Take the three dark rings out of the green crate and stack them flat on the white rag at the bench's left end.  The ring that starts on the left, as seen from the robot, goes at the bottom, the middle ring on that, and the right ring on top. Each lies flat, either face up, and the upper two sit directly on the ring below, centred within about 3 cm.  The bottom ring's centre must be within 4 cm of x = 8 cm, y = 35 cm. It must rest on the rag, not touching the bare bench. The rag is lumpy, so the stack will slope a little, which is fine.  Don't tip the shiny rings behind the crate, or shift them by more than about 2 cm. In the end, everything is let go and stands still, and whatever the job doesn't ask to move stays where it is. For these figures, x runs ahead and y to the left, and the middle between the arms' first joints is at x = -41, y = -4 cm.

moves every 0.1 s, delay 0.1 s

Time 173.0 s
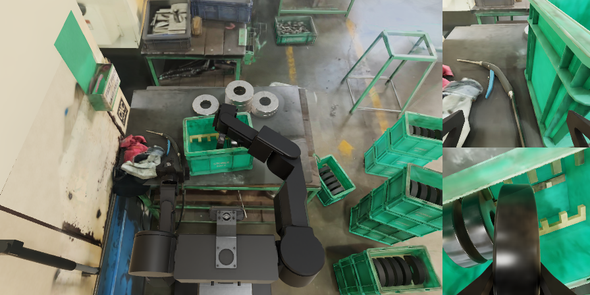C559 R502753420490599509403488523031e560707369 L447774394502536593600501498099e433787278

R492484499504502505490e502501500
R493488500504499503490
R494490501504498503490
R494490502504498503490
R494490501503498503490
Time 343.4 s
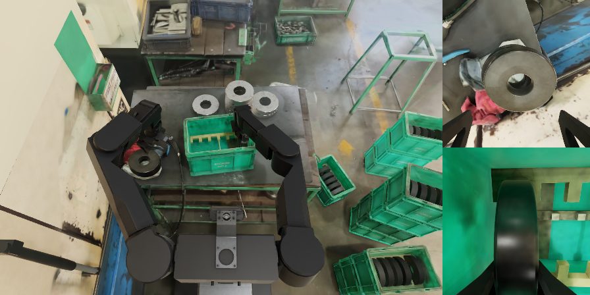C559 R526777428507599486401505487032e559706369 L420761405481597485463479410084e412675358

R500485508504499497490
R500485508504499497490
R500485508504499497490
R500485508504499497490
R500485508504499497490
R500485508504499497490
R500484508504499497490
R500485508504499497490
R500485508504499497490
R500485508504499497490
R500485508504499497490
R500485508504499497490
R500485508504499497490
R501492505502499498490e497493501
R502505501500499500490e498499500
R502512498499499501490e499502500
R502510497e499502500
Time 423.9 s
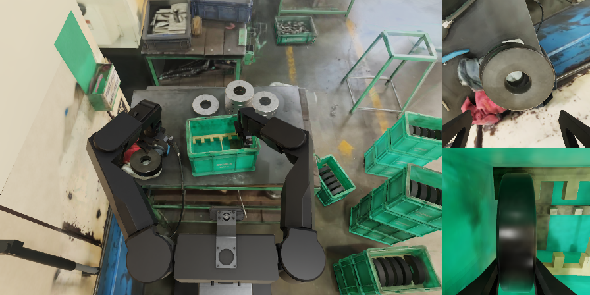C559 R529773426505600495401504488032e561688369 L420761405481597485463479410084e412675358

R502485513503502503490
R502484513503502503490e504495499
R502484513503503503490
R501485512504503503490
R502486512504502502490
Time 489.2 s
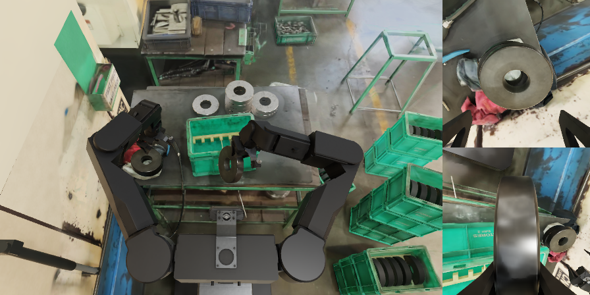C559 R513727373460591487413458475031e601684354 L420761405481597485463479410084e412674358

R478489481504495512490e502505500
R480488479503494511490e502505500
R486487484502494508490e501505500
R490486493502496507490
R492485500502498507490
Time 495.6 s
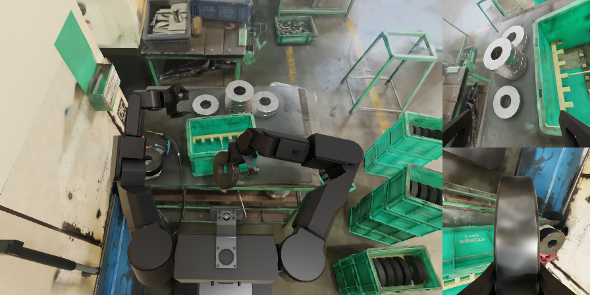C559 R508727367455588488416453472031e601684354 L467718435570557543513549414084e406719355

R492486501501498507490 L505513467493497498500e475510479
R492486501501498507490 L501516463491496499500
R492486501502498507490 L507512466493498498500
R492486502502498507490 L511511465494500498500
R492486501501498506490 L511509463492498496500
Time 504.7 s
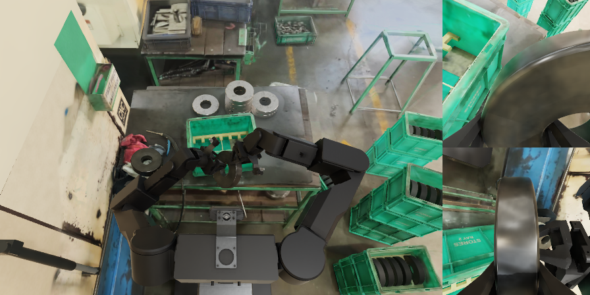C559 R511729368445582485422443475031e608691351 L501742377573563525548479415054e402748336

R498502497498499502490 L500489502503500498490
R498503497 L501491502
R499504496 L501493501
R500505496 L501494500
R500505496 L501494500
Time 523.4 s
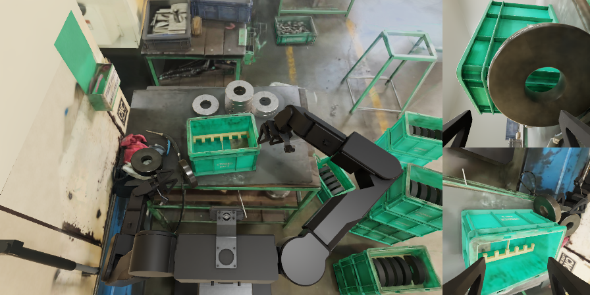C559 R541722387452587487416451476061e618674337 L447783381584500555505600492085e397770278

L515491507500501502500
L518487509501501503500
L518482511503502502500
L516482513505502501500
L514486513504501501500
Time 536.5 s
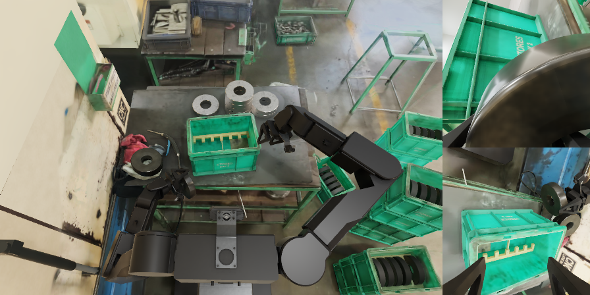C559 R541722387452587487416451476061e618674337 L463780380580523555495594467062e396769281

L506440490506503501490
L506442490506503501490
L506444490506503501490
L505444491505502501490
L505446492505503501490
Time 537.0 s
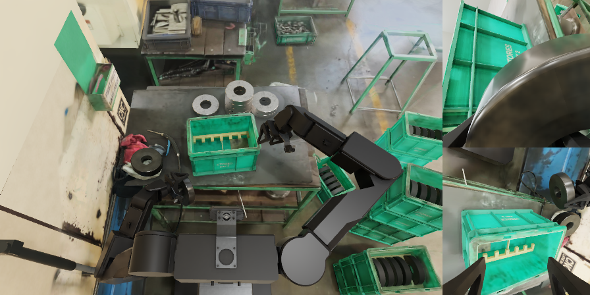C559 R541722387452587487416451476061e618674337 L463776371578538550489586451062e392765280

L505448498510503499490
L505450503511503499490
L504453504508502499490
L505455502508503499490
L506453507512503498490
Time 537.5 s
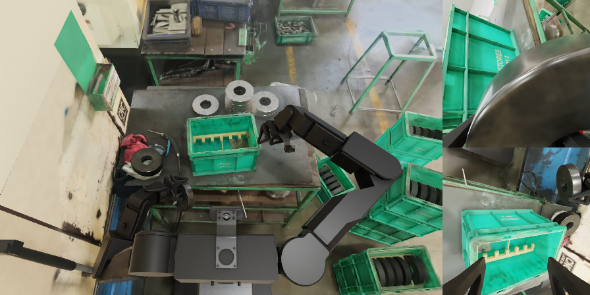C559 R541722387452587487416451476061e618674337 L463773364576547545485580441062e390764280

L504453510512502498490
L503457508509501499490
L505458508510502498490
L507460508511503497490
L508462508510503497490
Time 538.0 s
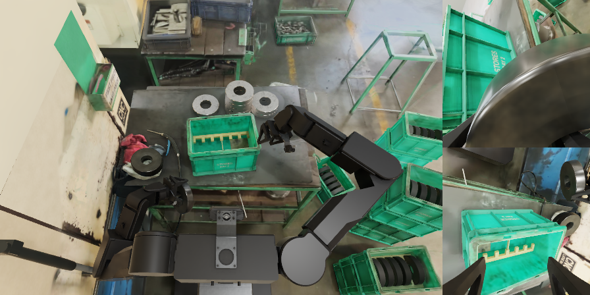C559 R541722387452587487416451476061e618674337 L462771362575551543483577438062e390764281

L507463509511503497490
L507462511512502496490
L506463512512502496490
L506464512512502496490
L506464512511502496490
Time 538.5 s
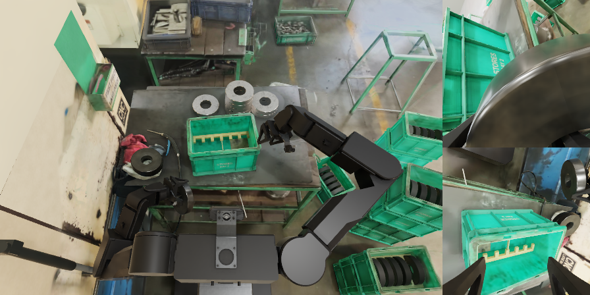C559 R541722387452587487416451476061e618674337 L463771361575552542482576438062e390764281

L506464512511502497490
L506464512512502497490
L506463513512502496490
L506463512512502496490
L506464512512502496490
L506464512512502496490
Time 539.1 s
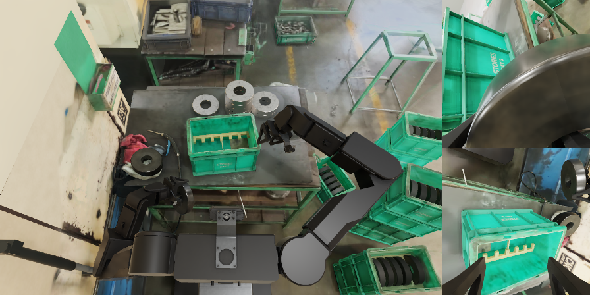C559 R541722387452587487416451476061e618674337 L463771361575552542482576437062e390764282

L506464512512502496490
L506465511511502497490
L506465511511502497490
L500500500500500500490
L500500500
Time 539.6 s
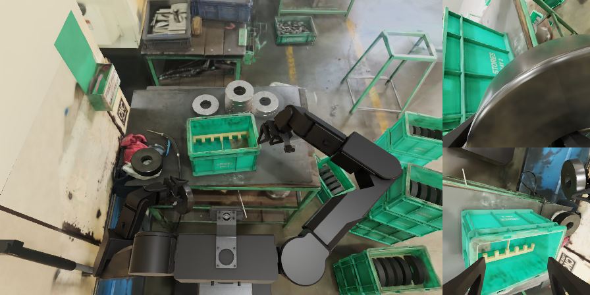C559 R541722387452587487416451476061e618674337 L462771361574553541482575437062e390764282

L499494505
L499479513505502498490
L497466523509501497490
L497461527510501497490
L495461527511501497490
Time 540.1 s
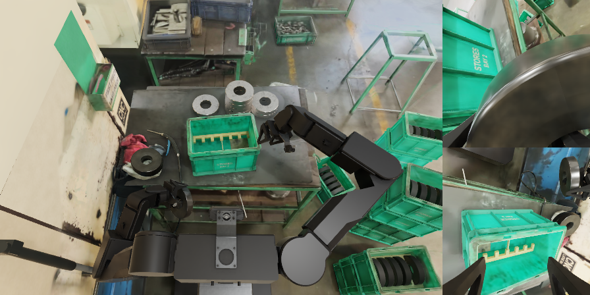C559 R541722387452587487416451476061e618674337 L461778360573557537481569430062e390764281

L493462526511501497490
L492463525510501498490
L492463526510501498490
L494461527510501497490
L495461526510501497490
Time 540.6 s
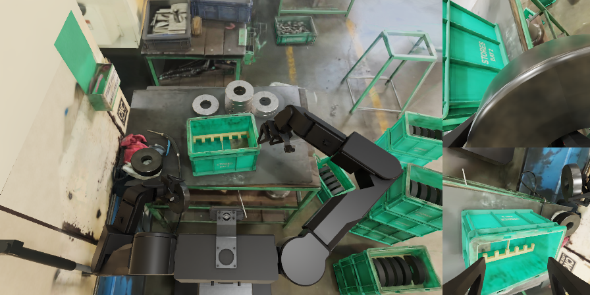C559 R541722387452587487416451476061e618674337 L458775365573557537481570431062e389762285

L495461525510501497490
L494462525510502498490
L496464521509502498490
L498466518510501498490
L500467515510501497490
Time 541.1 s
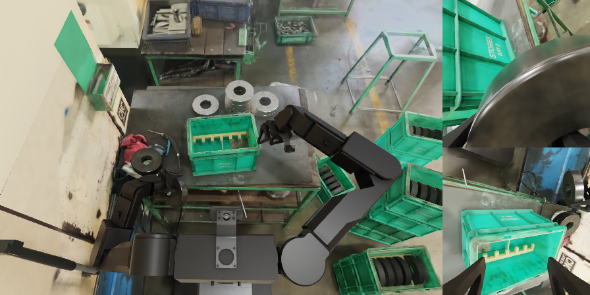C559 R541722387452587487416451476061e618674337 L455773369573557538481570431062e387761289

L501467514510501497490
L501467513509501497490
L501468513509501497490
L498467516513497499490e500499505
L490465520521488501490e506507489
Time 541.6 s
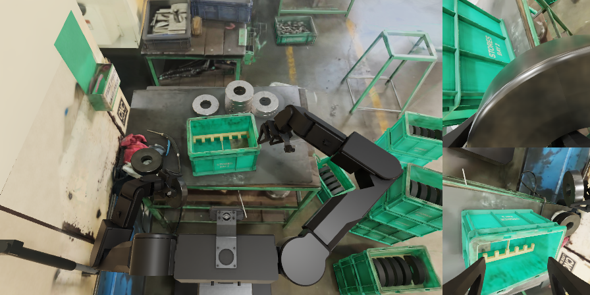C559 R541722387452587487416451476061e618674337 L455773369572557539481570431061e388761288

L482462519527480503490e512514473
L485462511523483502490e513513475
L499463505516495499490e506506492
L507460508514501498490
L505458513514501498490
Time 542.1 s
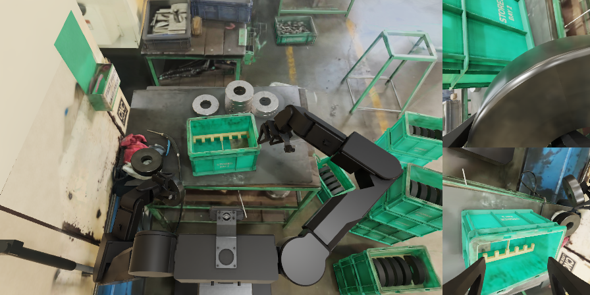C559 R541722387452587487416451476061e618674337 L447774371557555562490579439061e391765277

L503459514514501499490
L502460514513501499490
L503461513513501499490
L503461513513501499490
L503461513513501499490
L503461513513501499490
L503461513513501499490
L503461513513501499490
L503461513513501499490
L503461513513501499490
L503461513513501499490
L500500500500500500490
hold
L501495502
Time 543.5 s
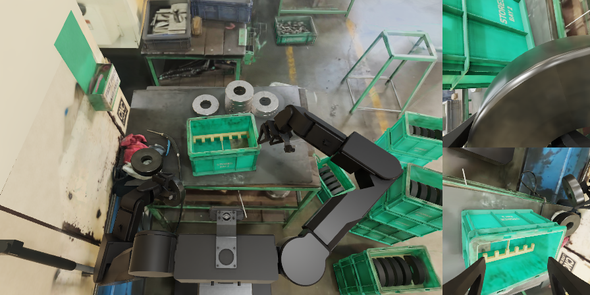C559 R541722387452587487416451476061e618674337 L447776370556557561490577437061e391765277

L504478510507501498490
L504464518512501498490
L503462519513501498490
L503462519513501499490
L503463518512501499490
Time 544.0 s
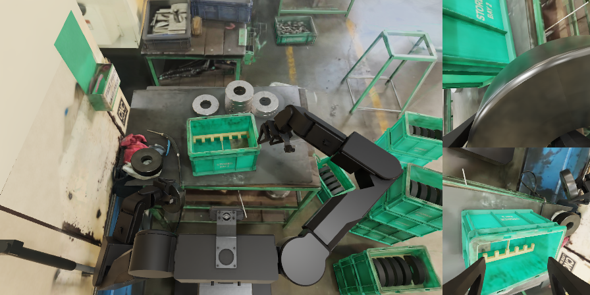C559 R541722387452587487416451476061e618674337 L447782367555561557490572432061e392765274

L503464517512501499490
L504463518512501498490
L503463518512501498490
L503463518512501498490
L503463518513501499490
L503463518513501499490
L503463518512501498490
L504463516511502498490
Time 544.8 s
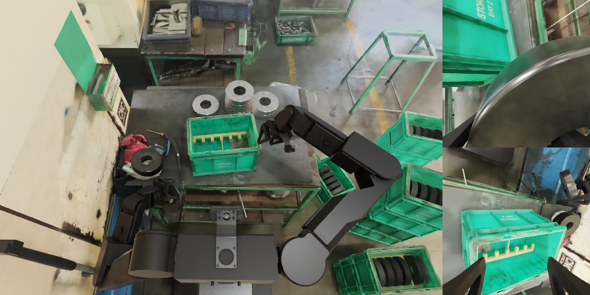C559 R541722387452587487416451476061e618674337 L447782367555561557490573432061e392765274

L504463516512502498490
L504462517512502498490
L505463517512501498490
L504464517512501498490
L505463517512502498490
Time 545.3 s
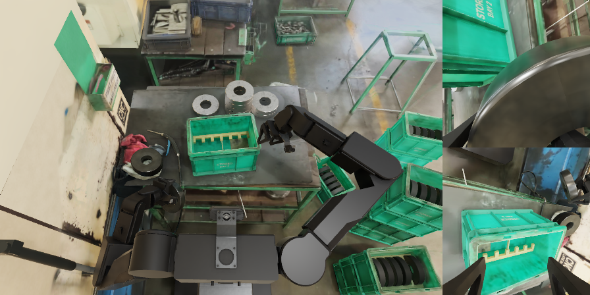C559 R541722387452587487416451476061e618674337 L447783367555561557490572432061e392765274

L504463517512502498490
L504463517512501498490
L505463517512501498490
L502462516512498499490
L499461516512496500490
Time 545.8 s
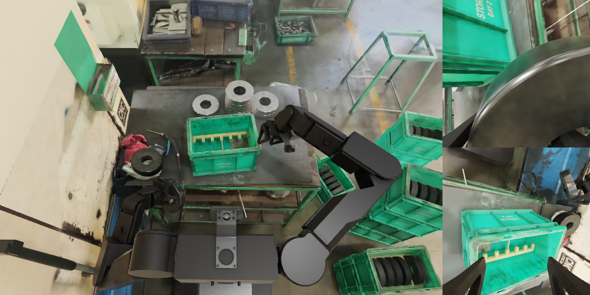C559 R541722387452587487416451476061e618674337 L446783367554562558490572432061e393766274

L495455517514491500490
L492451517515486502490
L491450516516484502490
L492450515516485502490
L492449516516485503490e521514514
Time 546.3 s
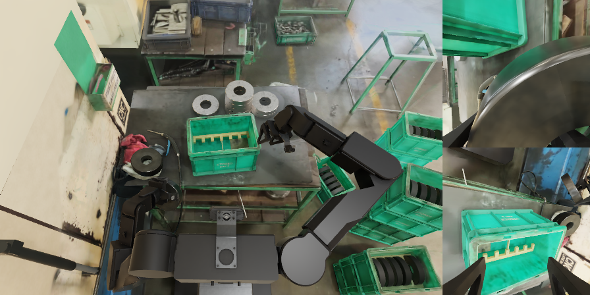C559 R541722387452587487416451476061e618674337 L439780369533564570501574432061e402773272

L491448517516485504490e518512518
L490446519517485505490
L487445521517483505490
L489443521518484504490e517509528
L488443520518484505490e510505527
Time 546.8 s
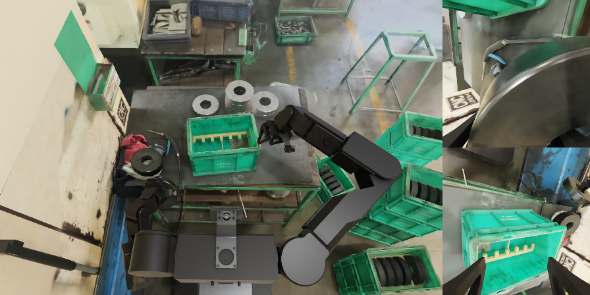C559 R541722387452587487416451476061e618674337 L432775370503563577513577437061e416780273

L487446517517485507490
L485448517516483507490
L489448516516483506490
L489446517517484505490e504501530
L486446516517483506490e495498529
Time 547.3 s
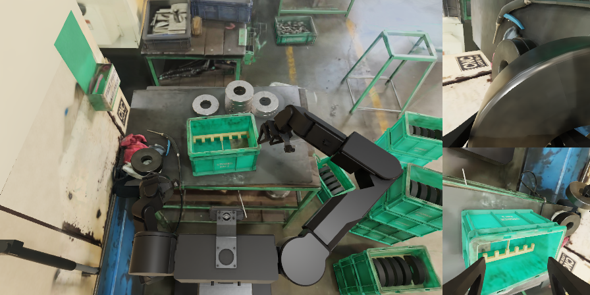C559 R541722387452587487416451476061e618674337 L424770372472558577523581447061e425784279

L483449515515485509490
L483451515514483509490
L484452514514483507490
L488452516515484505490
L486452516515483505490
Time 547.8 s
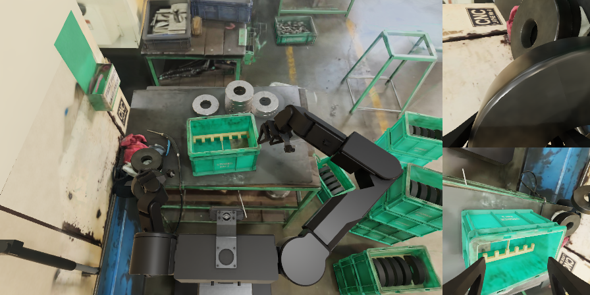C559 R541722387452587487416451476061e618674337 L414763372443549566528587460061e429785285

L489454519513486503490
L489456520512487501490
L490456522512487499490
L488456522512487498490e528492555
L488456524512487497490e532489559
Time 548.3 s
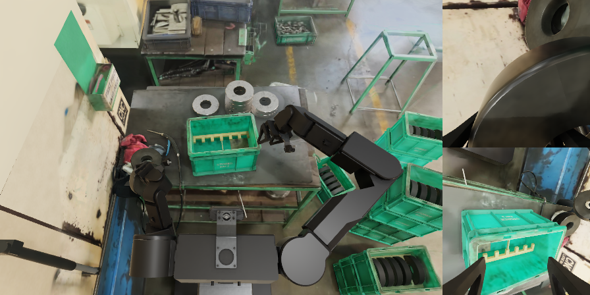C559 R541722387452587487416451476061e618674337 L410760377428547551536588468061e437785297

L490456526512487494490
L491455529511488495490
L490454530512488495490
L489454529512487496490e521473559
L489454528511487496490e522470559
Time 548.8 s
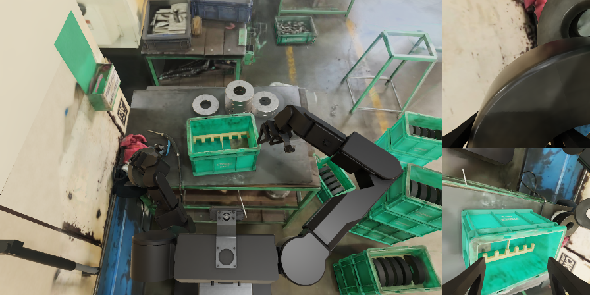C559 R541722387452587487416451476061e618674337 L404758384424556533552583479061e451781315

L493455530510489494490
L494453534509492496490
L491453533507494497490
L489454531506495498490e506461551
L489456530503498498490e505460549
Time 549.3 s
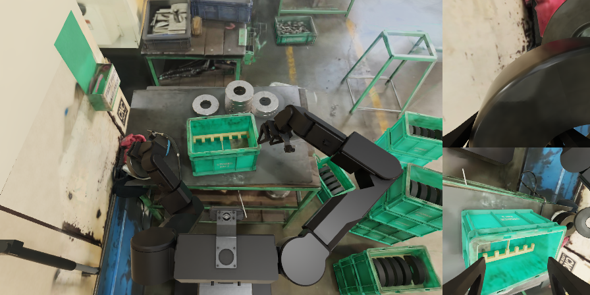C559 R541722387452587487416451476061e618674337 L401757391427566517565575485061e459772331

L493457532502501496490
L494456536502504498490
L491455535500505499490
L485456530500503498490e492457541
L481456527501500498490e492455541
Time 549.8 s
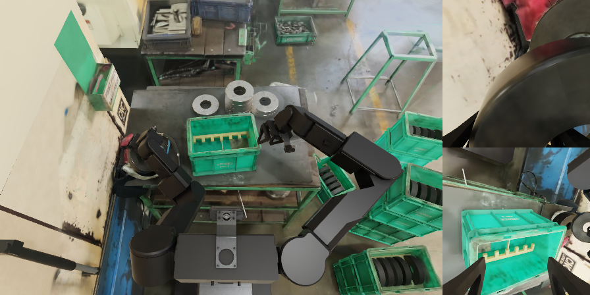C559 R541722387452587487416451476061e618674337 L401761399436577508572563470061e462763342

L484456525503497496490
L500500500500500500460
L500500500500500500460
L498490499501499502460
L498486501
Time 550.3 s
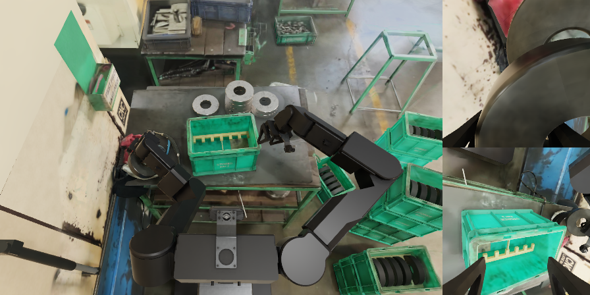C559 R541722387452587487416451476061e618674337 L400772397443582499578553466058e463762343

L499483503
L498482504
L497481504501500503490
L497481505502500503490
L498481505502500503490
L496482508501499500490
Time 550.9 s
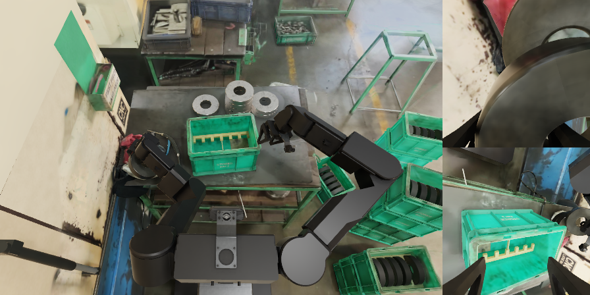C559 R541722387452587487416451476061e618674337 L400772396444583498578552466058e463762344

L496484512501498497490
L491489516501497492490
L486491520502496490490
L487493525503496489490e490464530
L489495529503496489490e490462530
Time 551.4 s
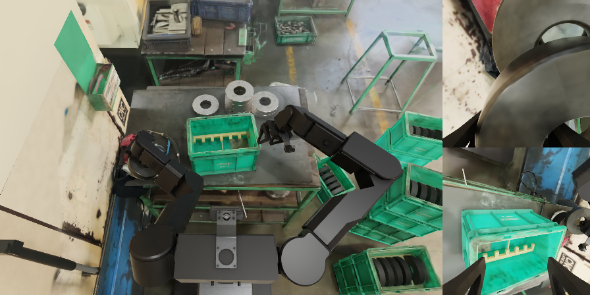C559 R541722387452587487416451476061e618674337 L399775395454588489585540467057e463757348

L500500500500500500460
L500500500500500500460
L500494492499498505460
L500493495499500500460
L500491497500501501460
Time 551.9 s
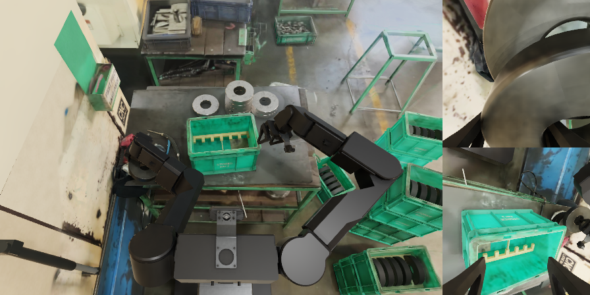C559 R541722387452587487416451476061e618674337 L398779393458589485588536469054e464755350

L497491499
L497491501
L496492502
L496492502
L495494504500499500490e496494505
L492500511500498496490e490486513
L490507521500496489490e482473522
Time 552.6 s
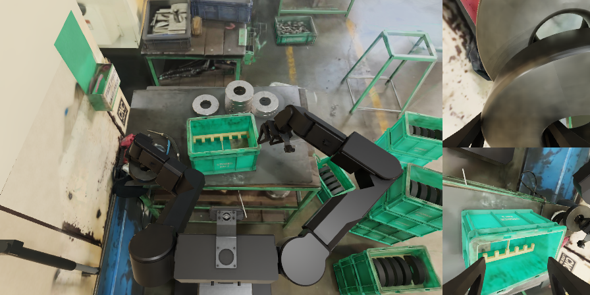C559 R541722387452587487416451476061e618674337 L399779392459590484588535469054e464754350

L491511534503496484490e474464527
L496508545507498482490e471461527
L504505551510501483490e474464523
L500500500500500500490
L500500500500500500490
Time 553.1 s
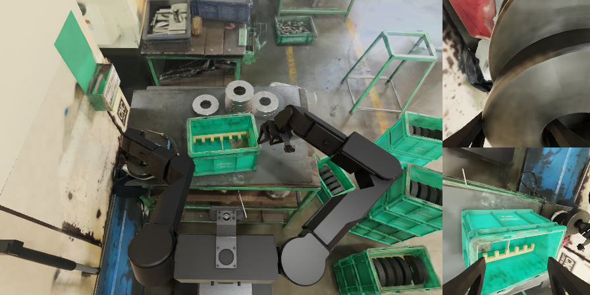C559 R541722387452587487416451476061e618674337 L395782397474594478595520475053e458743358

L500504499
L500504499
L500504499
L500504499
L500504499
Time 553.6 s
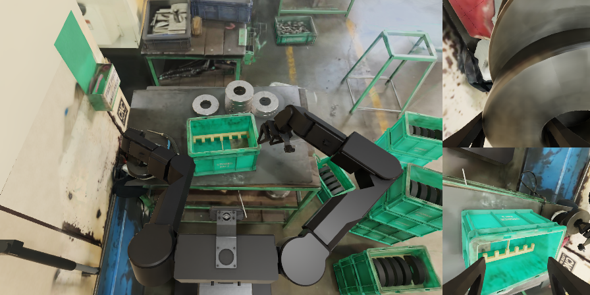C559 R541722387452587487416451476061e618674337 L395781397474594479595520475053e459743358

L502495510502502500490
L504486521505504499490
L506485529505505499490
L506484534506505499490
L507482535507504498490e497477512
L508483535507503498490e498476513
L509484535508503497490
L507484532507503497490
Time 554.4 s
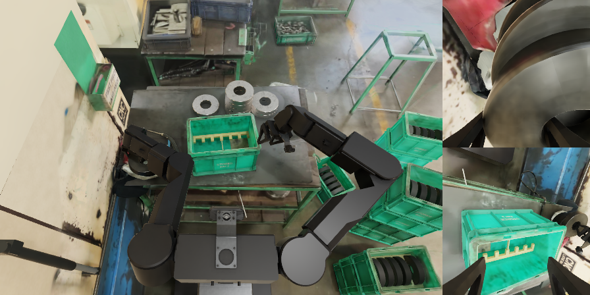C559 R541722387452587487416451476061e618674337 L396782402474594480594520472053e458741360

L504483529506502498490
L504483529507502498490
L505483529507502498490
L505484528507502498490
L505484528507502498490e497479510
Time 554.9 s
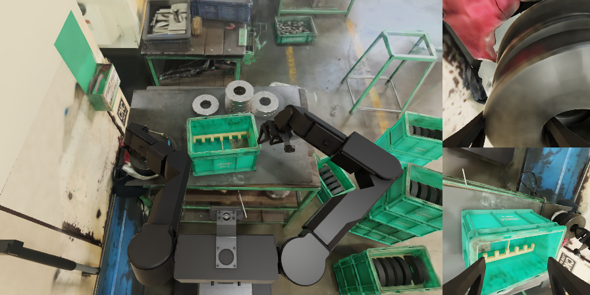C559 R541722387452587487416451476061e618674337 L397783405475595480594519471053e456739361

L505483525507501498490e499479510
L505482524508501497490
L504483521507502498490
L504483520507502498490
L504483520507501498490
L504482520507501498490
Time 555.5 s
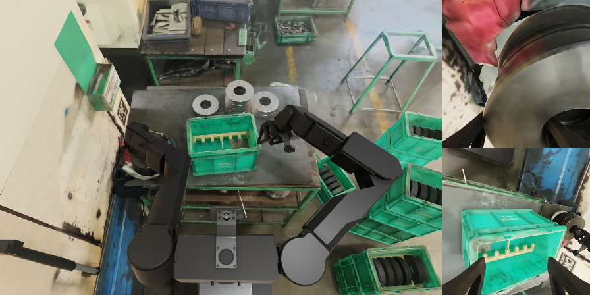C559 R541722387452587487416451476061e618674337 L397783407475595481594519471053e456737362

L504483518505502499490
L503483517505501499490
L503483517505501499490
L501484513504501499490
L499486509503501500490
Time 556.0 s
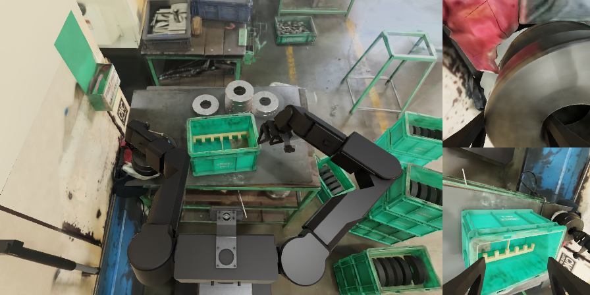C559 R541722387452587487416451476061e618674337 L399782410477596484594518471053e456736362

L499486509503500500490
L498486508503500500490
L499486508
L498486508503500500490
L498489506
L500500500500500500490
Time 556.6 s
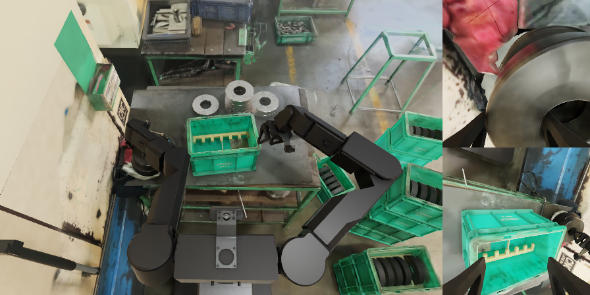C559 R541722387452587487416451476061e618674337 L399781411478596485594517470052e456735363

hold
L499498495
L498497491
L497496486
L496496484
L496495485
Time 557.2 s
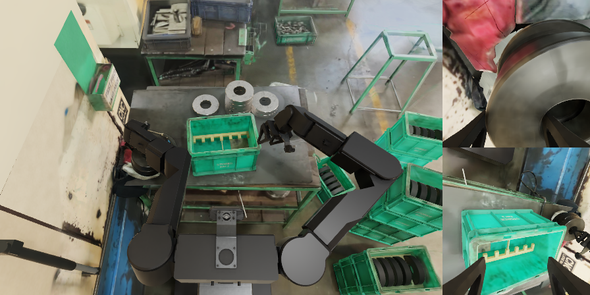C559 R541722387452587487416451476061e618674337 L399780409480597487594516470052e457735362

L495495485
L495494484
L494495482498499503490
L493495478498498503490
L492498478497498503490
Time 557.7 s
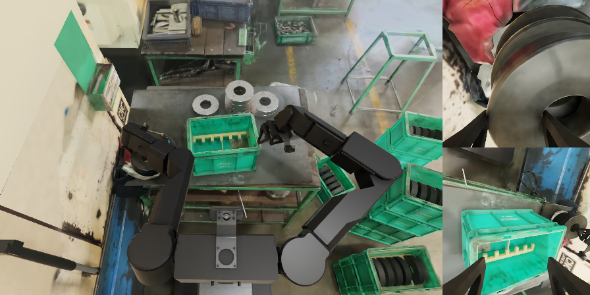C559 R541722387452587487416451476061e618674337 L399778405481598489594515470051e460736362

L491499477497499503490
L491500477496499503490
L491502480496498504490
L493503485496498503490
L493504487496499503490
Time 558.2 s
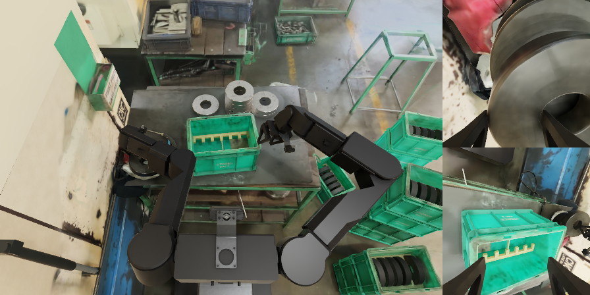C559 R541722387452587487416451476061e618674337 L398776401481598490594516470051e461737362

L493504487496499503490
L493504487496499503490
L493508487496499503490
L493511487496498503490
L494515486495498503490
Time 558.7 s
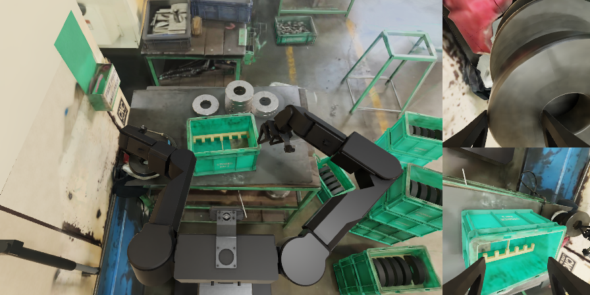C559 R541722387452587487416451476061e618674337 L398776401481598491594516470051e461737361

L494518486495499503490
L494522486495499502490
L495524486495499502490
L495522486495499502490
L496524485495499502490
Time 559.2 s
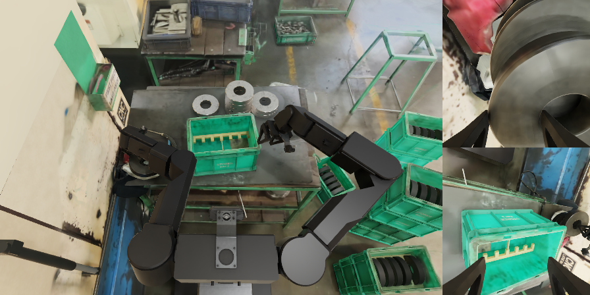C559 R541722387452587487416451476061e618674337 L398777401480597490594517470050e461738361

L496526485495499501490
L496526485495499501490
L497527484495499501490
L497530484494499501490
L497529483494499501540
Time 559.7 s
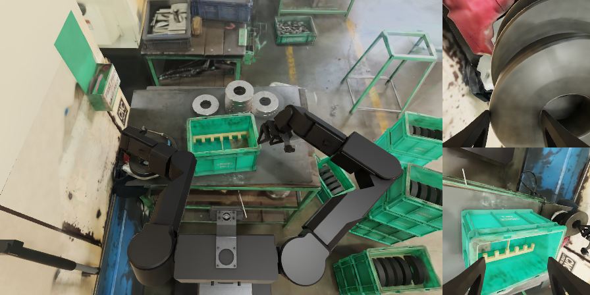C559 R541722387452587487416451476061e618674337 L398778401479597491594518471050e461739361

L497528483494499501540
L499528483494500500535
L504531483494501498515
L505531483494501498500
L505532482493501498500
